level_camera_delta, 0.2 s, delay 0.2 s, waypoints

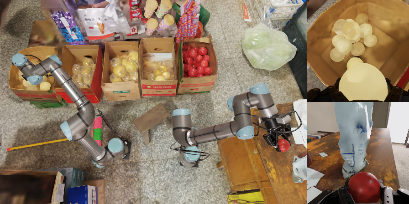R 616 976 213, 42 45 -79, -88 1 -47, 56. L -837 1272 792, -19 95 23, 77 0 64, 82. Camera 1596, 0 91 42, 100 0 0

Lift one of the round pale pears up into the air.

R488524424496514499499 L501500500500500501463
